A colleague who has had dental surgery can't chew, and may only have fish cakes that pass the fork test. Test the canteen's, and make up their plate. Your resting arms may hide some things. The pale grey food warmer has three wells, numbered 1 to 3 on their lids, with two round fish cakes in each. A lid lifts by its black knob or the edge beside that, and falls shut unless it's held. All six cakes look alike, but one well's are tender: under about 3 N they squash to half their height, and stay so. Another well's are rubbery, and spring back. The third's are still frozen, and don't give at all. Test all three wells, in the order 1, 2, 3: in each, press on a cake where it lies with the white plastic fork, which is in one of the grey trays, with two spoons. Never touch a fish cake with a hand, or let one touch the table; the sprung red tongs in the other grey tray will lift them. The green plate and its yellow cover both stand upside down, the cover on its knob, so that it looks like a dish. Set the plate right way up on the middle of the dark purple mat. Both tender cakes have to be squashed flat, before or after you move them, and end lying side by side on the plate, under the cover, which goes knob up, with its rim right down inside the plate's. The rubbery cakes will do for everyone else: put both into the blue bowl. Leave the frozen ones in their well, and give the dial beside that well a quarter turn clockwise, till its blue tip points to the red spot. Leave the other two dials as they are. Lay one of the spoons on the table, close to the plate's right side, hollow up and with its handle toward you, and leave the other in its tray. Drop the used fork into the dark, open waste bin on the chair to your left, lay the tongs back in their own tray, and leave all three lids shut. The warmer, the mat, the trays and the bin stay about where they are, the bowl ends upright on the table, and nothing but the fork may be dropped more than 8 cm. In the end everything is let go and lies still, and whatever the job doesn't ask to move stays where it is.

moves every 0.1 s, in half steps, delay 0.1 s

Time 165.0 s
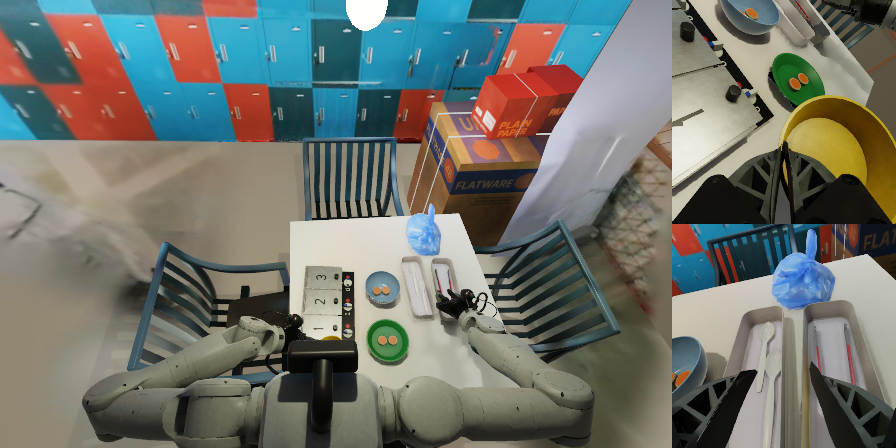C551 R599775396476549584595528510050e615687285 L496767348578561515557441443004e381714293

R453472469516490527500 L549476538479492470496
R453474467514488526500 L551482537478490472496
R453474469513488528500 L552482535476490471496
R453472469513490528500 L552480535477490469496
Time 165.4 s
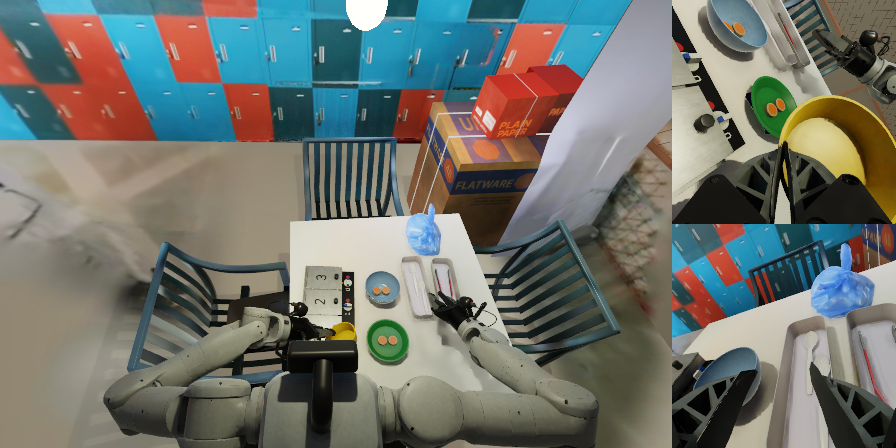C551 R589768391461532586586545523050e615687282 L506762355588546511547422458004e388723297

R452476467512490526500 L549482536479492470496
R451474468514490526500 L551482537478492472496
R451474468513488528500 L552482535476490471496
R448474469513488528500 L554482532477490469496
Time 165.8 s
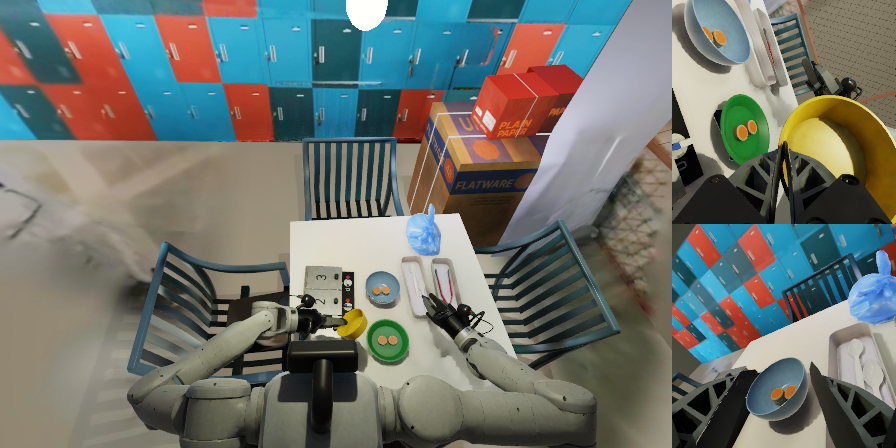C551 R580762386451516586576557533050e615687282 L514759362594532511533410472004e395731300

R453476469512490526500 L552484531476492471496
R451478468512488526500 L552486531476492471496
R450474470514488526500 L551484533476492471496
R450476470512488526500 L551484533476492471496
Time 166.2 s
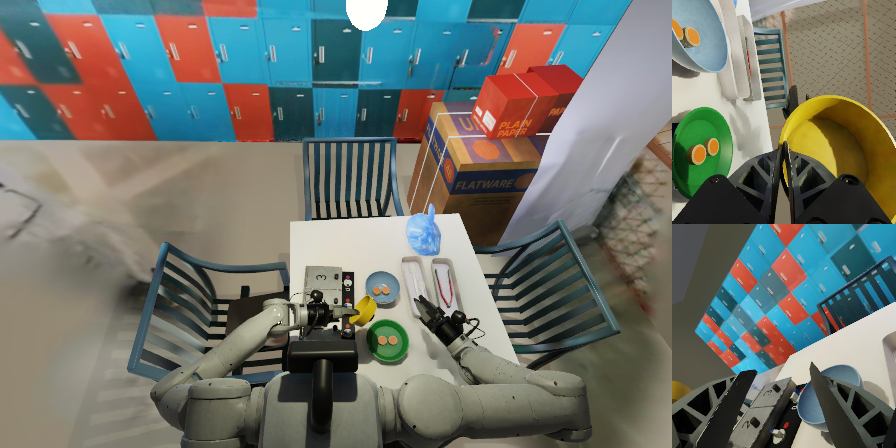C551 R570754380443495582560566546050e615688288 L524756369598514514515402490004e405738303

R451478468512488526500 L553482533477490469496
R472490480507492514500 L534488518486494483496
R474492484506494511500 L530492512487496485496
R473484483510494516500 L529492518484496482496
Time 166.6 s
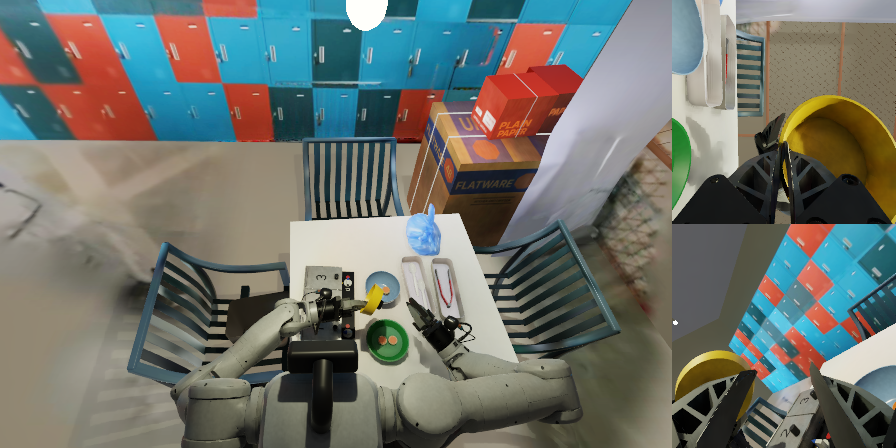C551 R562750375439480577546570555050e614691295 L532753374598500518499400504004e414743304

R467486480508492517500 L533490520484494482496
R483496490503496508500e499518497 L520496509492498490496
R486496491504498506504e500516491 L516494508493498490496
R487492490505498509500 L515496509493498490496
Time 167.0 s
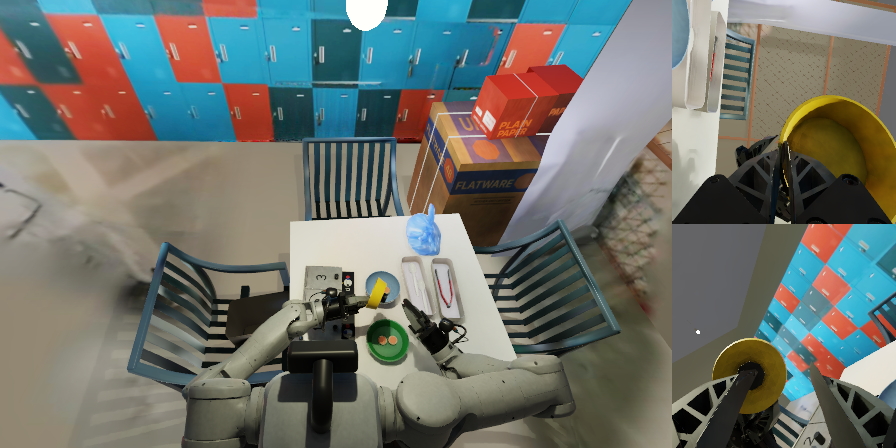C551 R557746372439470573537571560051e613694298 L537752378597491521488401512004e420746305

R485494491505496509500 L518492508493498490496
R488494492503496508500 L515494507493498492496
R492496494502498505500 L513494506494498493496
R491498496502498505500 L510496507495498496496
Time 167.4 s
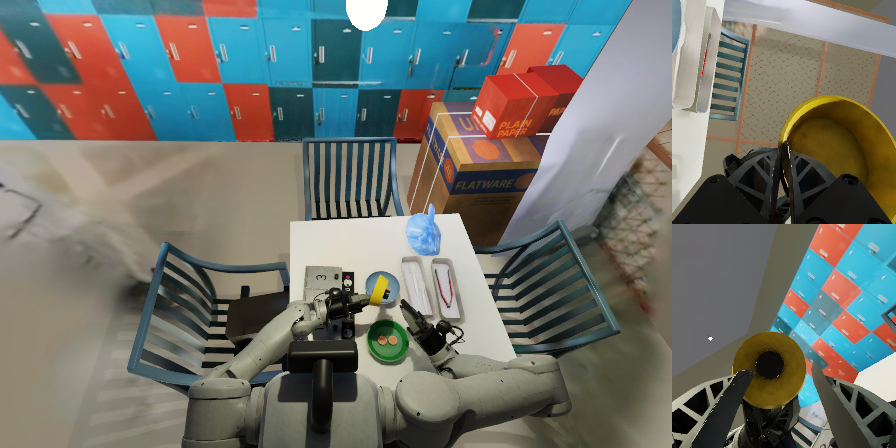C551 R554745370439465571532571563054e613696298 L540751379596487523483403516004e424747305

R489496495e499514493 L508496506495498496496
R491498496503498503500e500514487 L508496506496498494496
R496496494502500505500 L510496507496498494496
R495500496 L507498503
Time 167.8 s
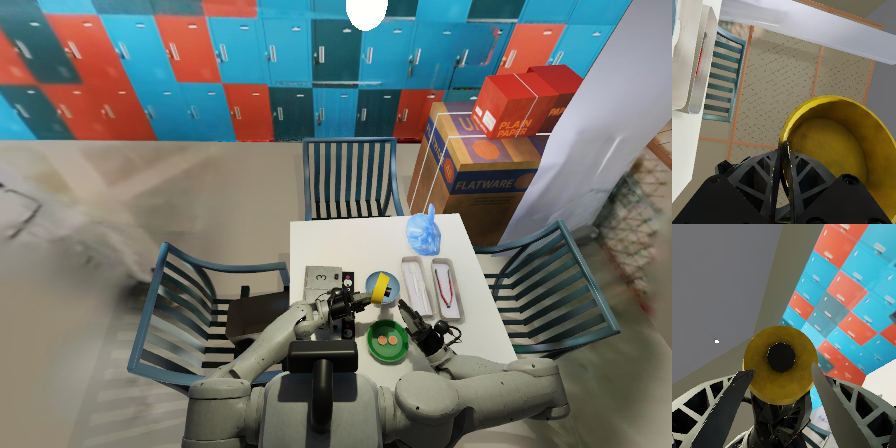C551 R553743370439461569529571565054e612697297 L541751380596484525480404519004e426748306

L502498501
hold
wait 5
R491498509502498501500
R484494519
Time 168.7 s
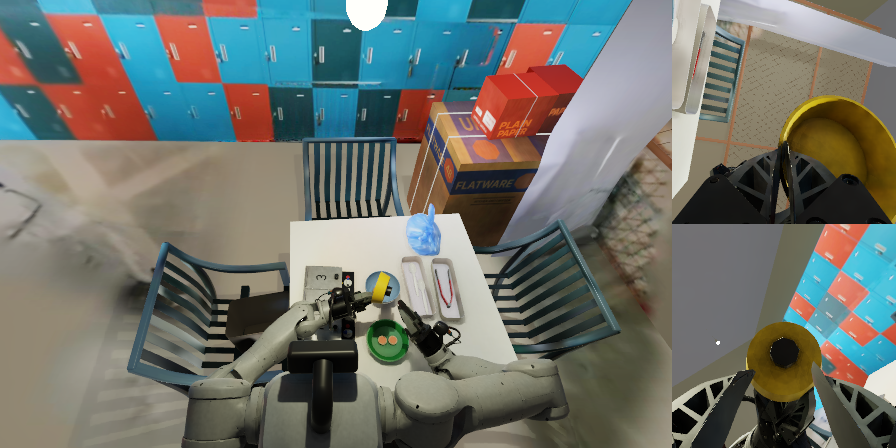C551 R551743370439461569528571565054e612698298 L541751381595484525479404519004e426748306

R481490526501500503492
R482488525501498503492
R482488520501498503495
R486490516e498510495
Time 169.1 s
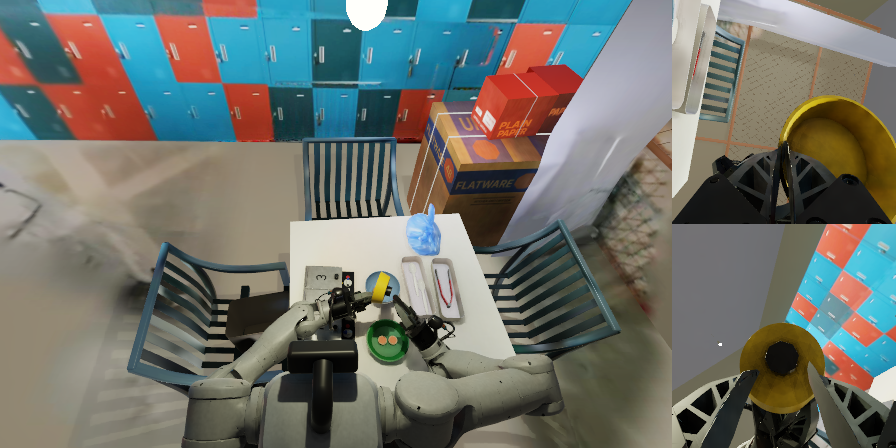C551 R548742375439459568526571565047e611699300 L541751381595484525479404519004e426748306

R488492512e500512491
R497496507501500503500
R497498505
R494498508
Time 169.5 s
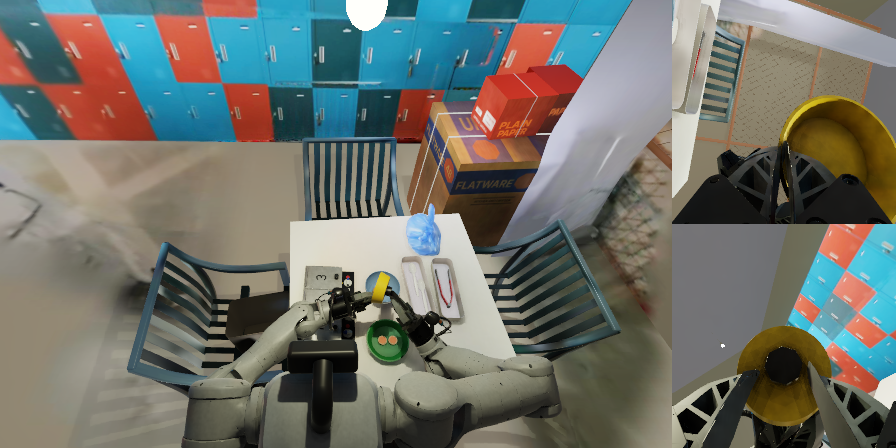C551 R546740376439458568525571566047e611700299 L541751381595484525479404519004e426748306

R496498509
R494494508
R492494507
R494496504e502504492
